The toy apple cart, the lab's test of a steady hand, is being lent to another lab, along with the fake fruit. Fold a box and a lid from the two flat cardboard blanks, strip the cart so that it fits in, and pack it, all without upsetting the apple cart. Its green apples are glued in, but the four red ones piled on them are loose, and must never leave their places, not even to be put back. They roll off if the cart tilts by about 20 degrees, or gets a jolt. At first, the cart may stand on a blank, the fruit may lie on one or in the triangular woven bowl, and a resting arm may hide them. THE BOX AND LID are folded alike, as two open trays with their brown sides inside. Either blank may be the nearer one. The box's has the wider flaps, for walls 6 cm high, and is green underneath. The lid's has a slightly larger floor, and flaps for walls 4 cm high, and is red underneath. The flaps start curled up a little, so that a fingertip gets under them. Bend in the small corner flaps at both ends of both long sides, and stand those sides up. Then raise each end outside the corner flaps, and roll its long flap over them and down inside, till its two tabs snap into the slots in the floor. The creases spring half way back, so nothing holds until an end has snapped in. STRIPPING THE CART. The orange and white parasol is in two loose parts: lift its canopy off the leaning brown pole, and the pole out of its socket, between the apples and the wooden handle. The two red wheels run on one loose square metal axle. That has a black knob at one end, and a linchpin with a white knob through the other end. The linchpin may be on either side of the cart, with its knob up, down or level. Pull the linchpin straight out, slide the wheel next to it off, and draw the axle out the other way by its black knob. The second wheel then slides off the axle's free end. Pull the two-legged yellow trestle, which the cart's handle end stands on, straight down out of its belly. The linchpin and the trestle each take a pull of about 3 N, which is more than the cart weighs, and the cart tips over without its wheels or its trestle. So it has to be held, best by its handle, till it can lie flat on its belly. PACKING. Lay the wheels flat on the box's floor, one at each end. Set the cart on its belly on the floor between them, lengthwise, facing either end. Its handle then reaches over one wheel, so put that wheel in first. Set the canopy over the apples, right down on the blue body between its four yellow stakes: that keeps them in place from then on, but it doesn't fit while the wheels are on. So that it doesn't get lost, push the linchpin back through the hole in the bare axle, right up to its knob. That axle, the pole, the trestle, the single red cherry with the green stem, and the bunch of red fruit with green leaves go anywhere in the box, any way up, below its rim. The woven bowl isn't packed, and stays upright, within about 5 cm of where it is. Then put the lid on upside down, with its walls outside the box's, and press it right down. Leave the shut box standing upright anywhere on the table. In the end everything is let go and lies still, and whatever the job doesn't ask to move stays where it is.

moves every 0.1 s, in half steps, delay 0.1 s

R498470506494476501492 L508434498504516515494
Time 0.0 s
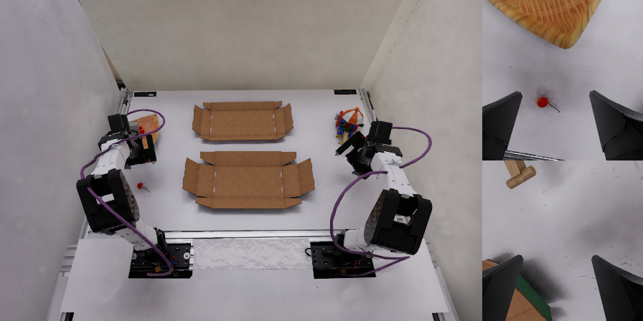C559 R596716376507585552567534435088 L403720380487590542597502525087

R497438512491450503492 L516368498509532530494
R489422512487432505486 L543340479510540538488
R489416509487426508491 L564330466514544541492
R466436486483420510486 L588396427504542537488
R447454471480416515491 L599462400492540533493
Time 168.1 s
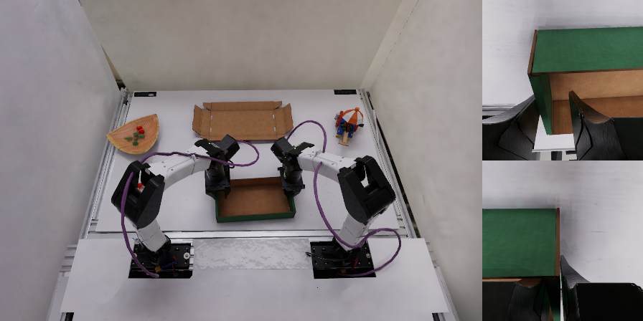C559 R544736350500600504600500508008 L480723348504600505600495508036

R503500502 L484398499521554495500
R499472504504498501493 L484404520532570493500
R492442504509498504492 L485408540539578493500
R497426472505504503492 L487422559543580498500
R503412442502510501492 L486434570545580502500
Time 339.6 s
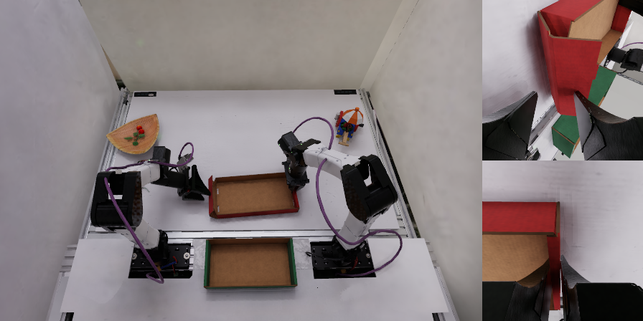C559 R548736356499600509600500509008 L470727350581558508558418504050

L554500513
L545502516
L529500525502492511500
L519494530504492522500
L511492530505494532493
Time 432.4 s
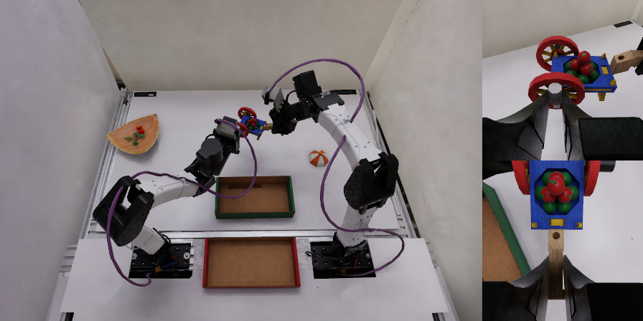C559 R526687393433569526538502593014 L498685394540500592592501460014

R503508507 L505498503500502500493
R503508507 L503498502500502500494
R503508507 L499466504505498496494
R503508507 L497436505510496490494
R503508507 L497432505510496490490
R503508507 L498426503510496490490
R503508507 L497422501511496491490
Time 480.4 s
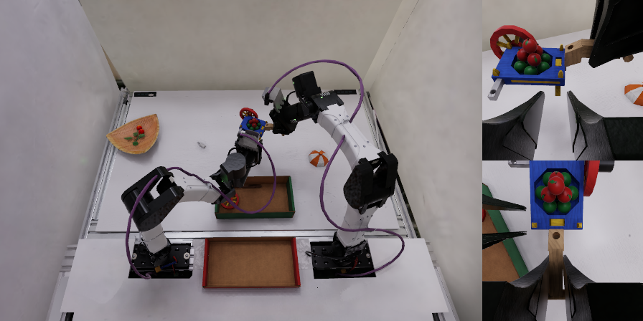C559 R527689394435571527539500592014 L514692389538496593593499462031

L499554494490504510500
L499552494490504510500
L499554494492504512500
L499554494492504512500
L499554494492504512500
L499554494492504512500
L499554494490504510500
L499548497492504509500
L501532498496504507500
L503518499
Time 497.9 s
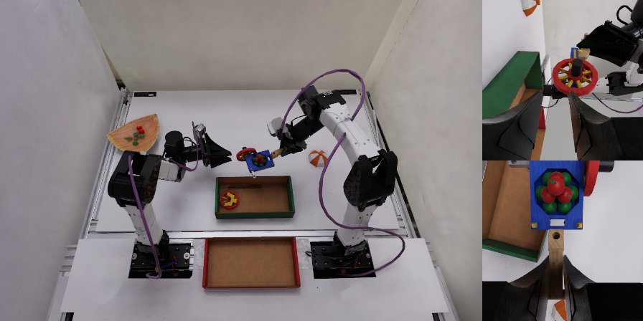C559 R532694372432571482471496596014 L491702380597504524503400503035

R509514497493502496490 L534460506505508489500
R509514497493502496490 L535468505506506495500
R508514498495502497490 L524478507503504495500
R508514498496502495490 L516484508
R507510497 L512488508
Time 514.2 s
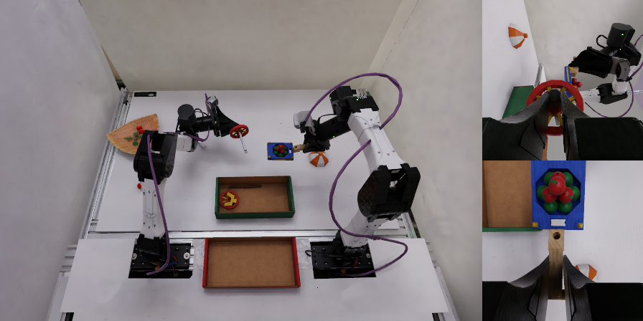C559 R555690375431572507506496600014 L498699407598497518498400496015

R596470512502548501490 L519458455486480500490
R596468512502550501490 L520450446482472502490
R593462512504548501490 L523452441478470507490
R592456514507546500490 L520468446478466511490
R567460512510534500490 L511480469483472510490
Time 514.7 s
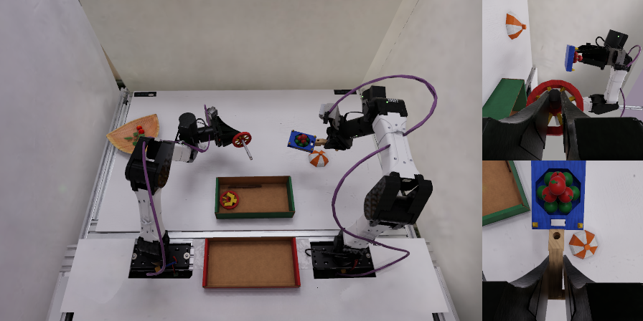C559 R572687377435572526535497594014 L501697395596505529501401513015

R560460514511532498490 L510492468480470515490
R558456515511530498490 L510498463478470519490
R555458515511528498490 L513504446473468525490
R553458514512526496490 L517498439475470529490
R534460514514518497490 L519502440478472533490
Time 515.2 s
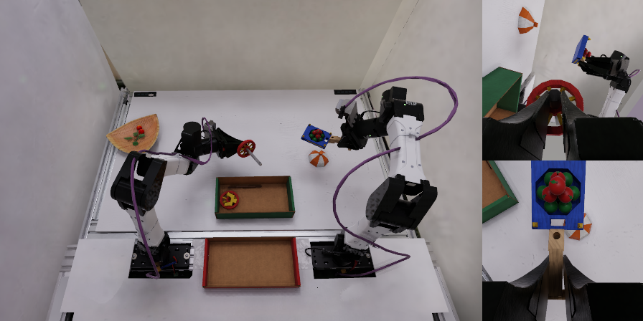C559 R582686378440572536551499586014 L504698384589523540510406532015

R521462512515510496490 L514514444475472536490
R514462512515506496490 L515516450477472540490
R512464511515504496490 L517510454479472541490
R508484506506504499490 L519512455484474545490
R502504501496502502490 L520508456487476547490
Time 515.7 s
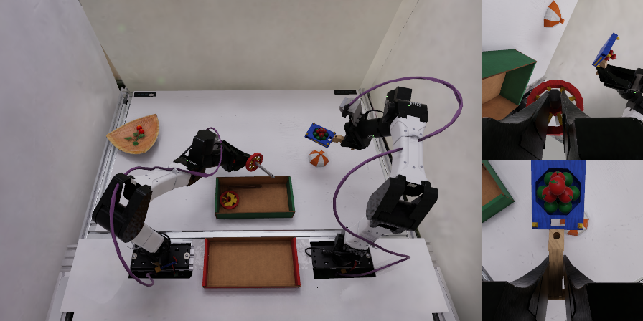C559 R583685378441572537553499585014 L510702371575549544527416548015

R502504501 L520516460492478550490
R503504502 L517530461493480553490
R504502501 L501552474492480543490
L488570489495478533490
L480580501494478523490
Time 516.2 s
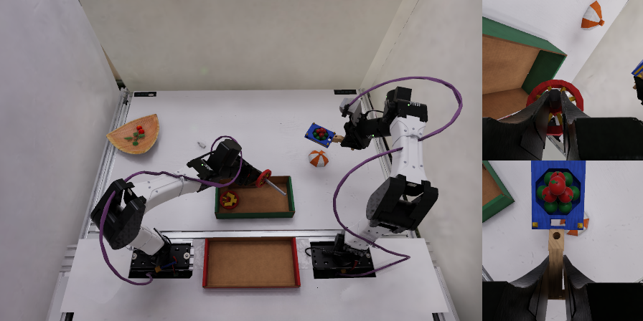C559 R583686378441572537553500585014 L516709359557570542546430554015

L478590504496478519490
L487590501500480517490
L500554507506486509490
L513522521520490513490
L521494533532494517490
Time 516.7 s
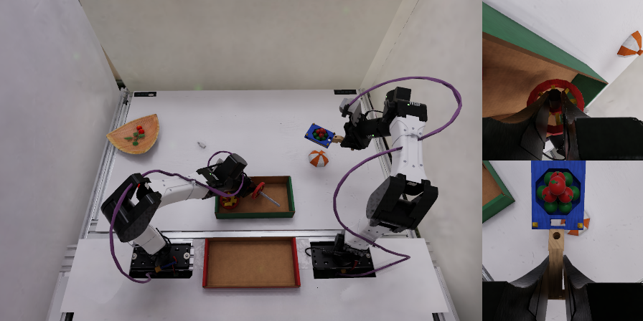C559 R583686378441572536553501585014 L511727356543580542551440562015

R502496501 L522478535541496525490
R502496501 L524470533544498532490
R499496502 L519456532546498536490
R499496502 L512452532546498539490
R499496502 L507452529546498539490
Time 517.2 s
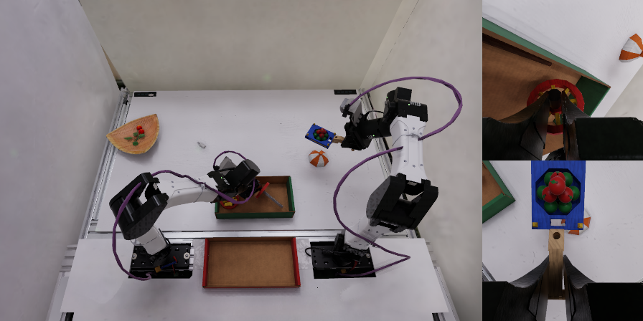C559 R584686378441572536553501585014 L516724358531576557561438549015

R499496502 L504452527548500540490
R499496502 L501452523552502533490
R499496502 L500448522554506527490
R501496503 L504442522557510519490
R501496503 L508434524559512513490
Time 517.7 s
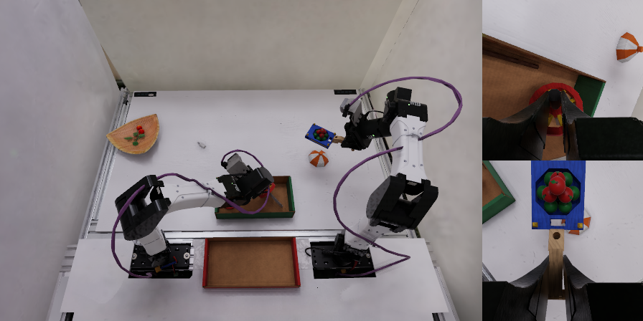C559 R584686378441572536553502584014 L518719358523565573575441530015

R501496503 L511432522559516509490
R501496503 L520424521560518504490
R501496503 L524420519559520502490
R501496503 L526420515559522502490
R499496502 L527432511556524507490
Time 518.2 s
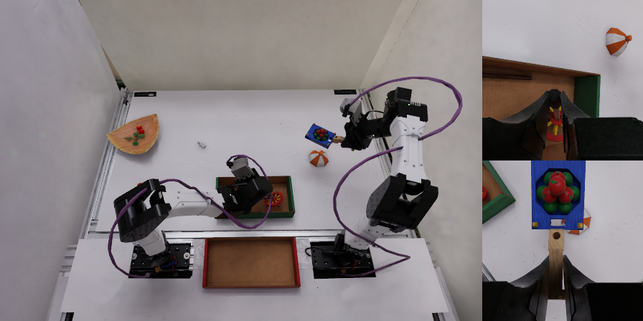C559 R584686378441572536553502584014 L520716358531546583582443502015

R499496502 L528446509554524510490
R501496503 L529448503551524513490
R501496503 L531452497551524513490
R499496502 L537454489550526515490
R501496503 L537456484550528515490
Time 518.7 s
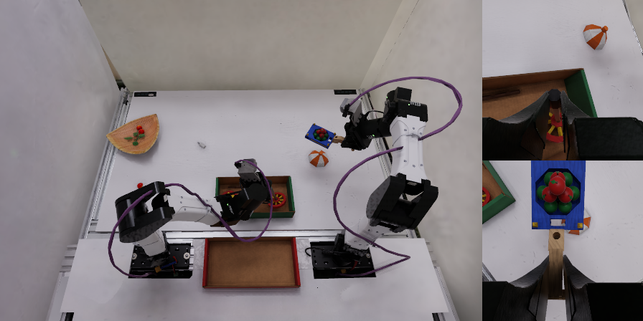C559 R584686378441572536553502584014 L525711356544528585584454472015

R501496503 L536458483548526518490
R501496503 L537460481547526520490
R499496502 L537462481543526519490
R499496502 L534464482538524516490
R501496503 L530466484533520512490
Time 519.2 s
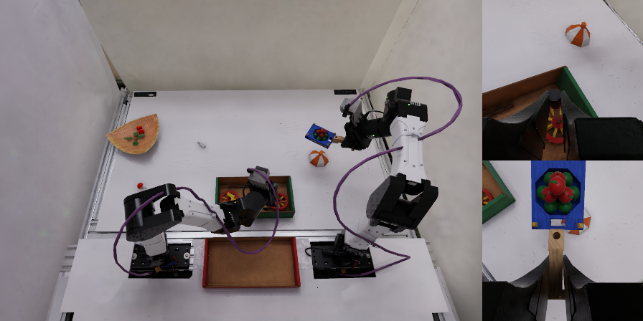C559 R584686378441572536553502584014 L530708353555515582583474450015

R501496503 L524470490526514508490
R501496503 L519476494518510502490
R501496503 L513480495513506499490
R499496502 L511480498508504496490
R501496503 L508484498505502496490
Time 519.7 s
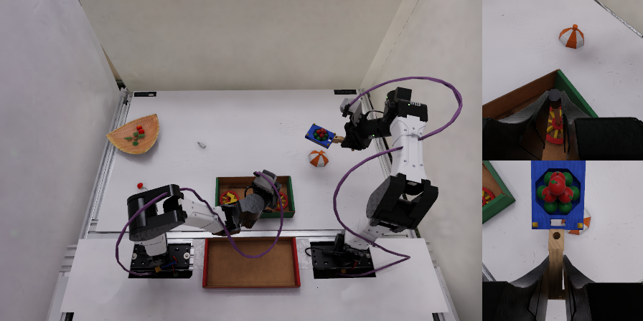C559 R584686378441572536553502584014 L532706352558511580581483444015

R499496502 L506490499
L503496502503502499490
L501502503503500502490
L499506504
L502506501
L502504501
hold
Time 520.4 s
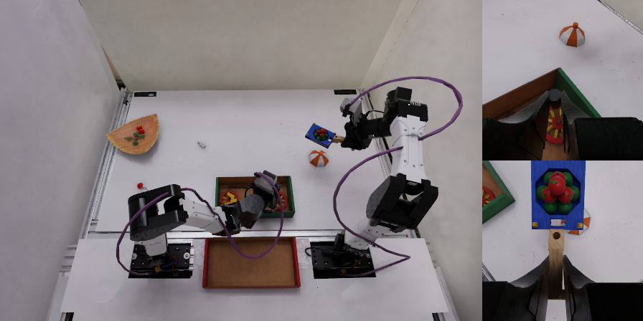C559 R584686378441572536553501584014 L532708352558512580581485443015

L502496501
L502496501
L502496501
L502496501
L503496502
L502496501
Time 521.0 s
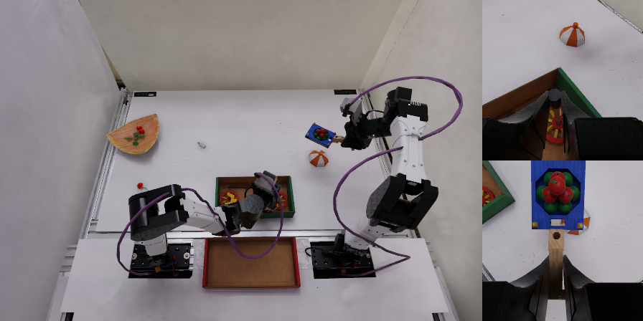C559 R584686378441572536553501584014 L532708352559512580581485443015

L503496499
L502496501
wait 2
L502496501
R492494497504498498490 L504466501502500494490
R485490494509494497490 L509436501502500489490
R480488491512494496490 L511420502505500486490
R468496483512490496490 L509390501503500485490
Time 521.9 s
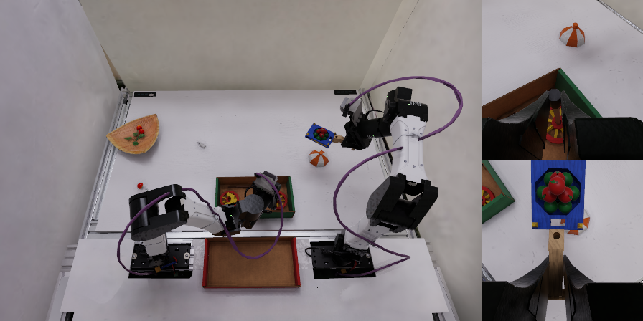C559 R584685378442572538553499585014 L532706352559511580581486443015

R455512474507486497490 L506370502503500485490
R448528470500484500490 L503368499502500489490
R439538466497482501490 L498372499502500494490
R433544464497480501490 L495386497
R430542460500478500490 L492400497
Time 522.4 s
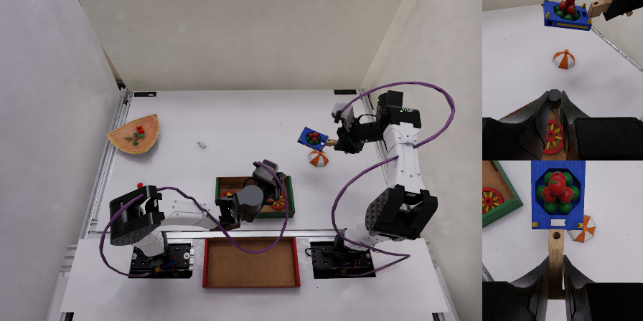C559 R574687373438571533545497589014 L534686352559505580580481442015

R430538460503480499490 L468438512498500506490
R437536464503482499490 L444472529498502511490
R437538464503482499490 L424502545498502513490
R452532475501486498490 L429512541498502513490
R450536473500486500490 L435510535499506512490
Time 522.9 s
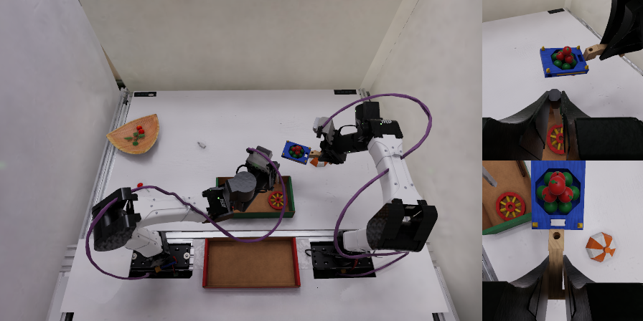C559 R561692365434571525532496595014 L524680359557508581581484444015

R448538470498486499490 L439500533500508510490
R438544463498482499490 L430492542502508508490
R451536469499486497490 L444486532502506504490
R454534471502488497490 L446486529502508504490
R453538473502488497490 L446492529502510504490
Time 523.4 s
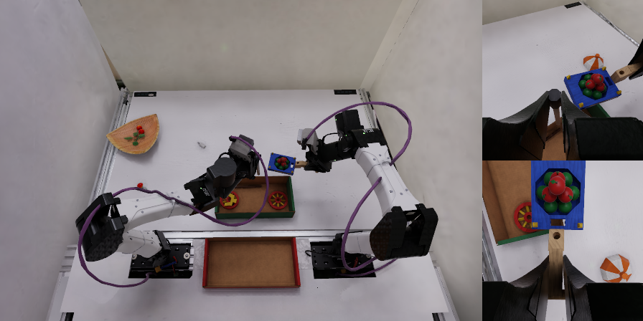C559 R550696360430570516520497598014 L513681367558511581582488443015

R445544467502484497490 L431494540501508506490
R458538474501488496490 L446490529502506504490
R458538476501490496490 L452486525503510502490
R456538475502490497490 L452488525502512504490
R446544468503486495490 L435490538502510504490
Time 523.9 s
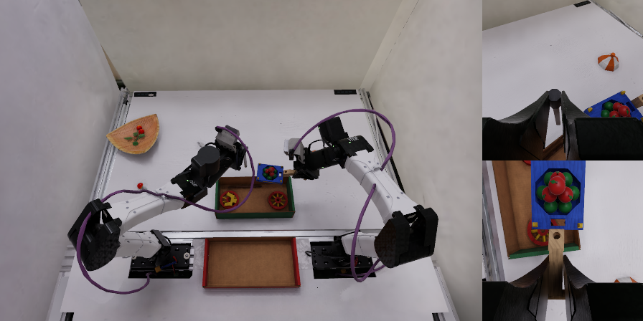C559 R541700354429569509511498599014 L502682375559513580581491442015

R458538474502488497490 L446488529503506502490
R466538482502492494490 L458482527503510502490
R472540488502496494490 L462480527504512501490
R465548484500494493490 L451474544506512502490
R471546483497494493490 L455472542507506500490
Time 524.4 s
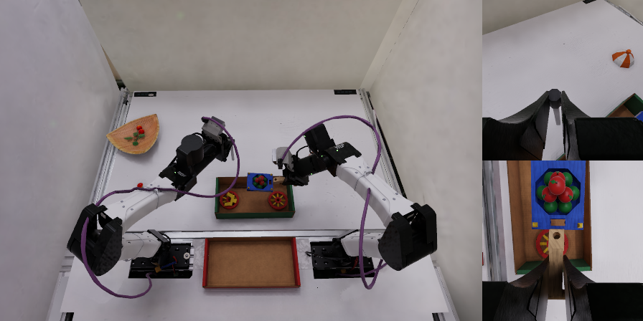C559 R532704348428569502501498600014 L489683385558514580582492443015

R478542490499496494490 L461468539509510501490
R485538497499498494490 L463462540510512500490
R485540494500498493490 L448454552513510499490
R490538493500498493490 L455456545514508497490
R495536494500500493490 L460460541514512500490
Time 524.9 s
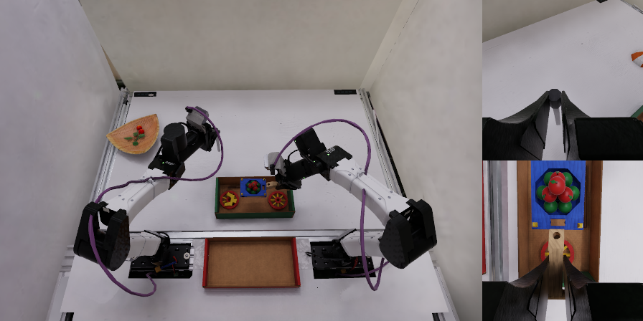C559 R527706346428569498496499600014 L476683394557515581582494443015

R503532499500502493490 L460460541514514500490
R504530501500502493490 L447460553514512500490
R506530502500502493490 L456458543514510500490
R506530502500502493490 L460458541514512500490
R506530502500502493490 L459460540516514501490
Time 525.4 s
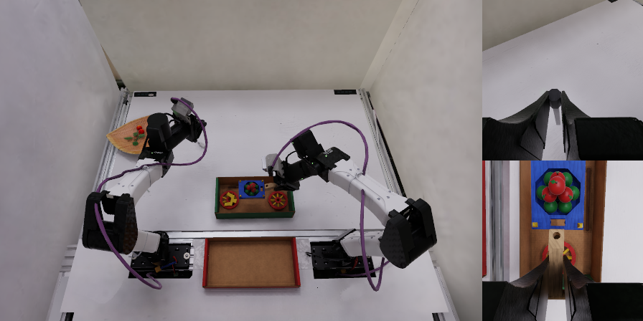C559 R526706346428569498496499600014 L466684402559515579580496440015

R504530501500502493490 L442460553516514501490
R504530501500502493490 L454462543514512500490
R507528497497502493490 L456470540513514502490
R506524495497502493490 L459472540515516503490
R508524491496500492490 L445476549516514501490
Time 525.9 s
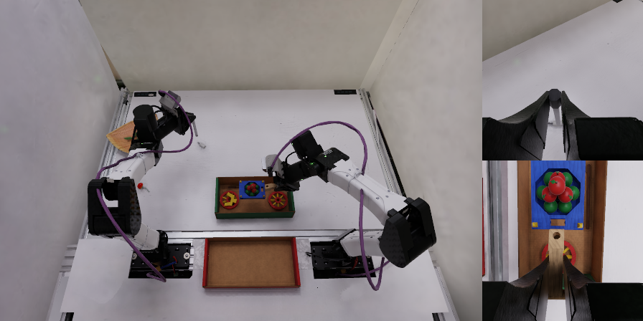C559 R527707346429570498497499600014 L456684411563513577578498437015

R508524491496500492490 L453478541513510502490
R508524491496500492490 L470504526512510501490
R508522491496500492490 L487520513509510501490
R508522491496500492490 L488534511509510501490
R508522491497500493490 L482546509504506501490
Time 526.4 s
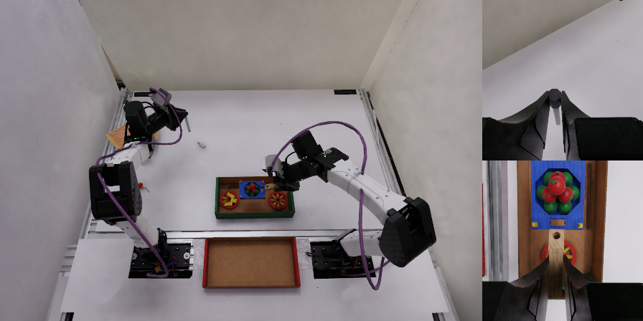C559 R527708346429570498497499600014 L448689417565511575575500434015

R508522491497500493490 L485534504
R508522491497500493490 L492524502
R508522491497500493490 L497514501507504500490
R508522491497500493490 L497516501507502500490
R506518492497500493490 L497520501
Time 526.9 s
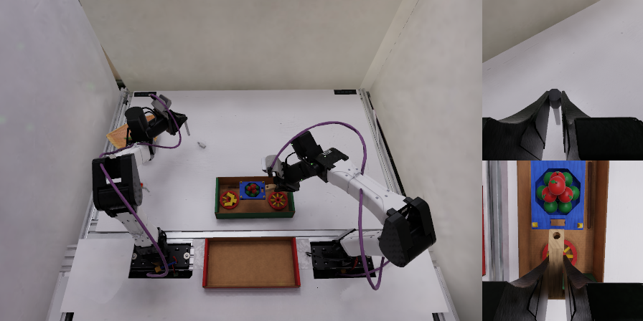C559 R527709345430571498497501600014 L447696418566511574575500433015

R502510497 L496518499
L494512501
L494510501
L494508501
L496504499
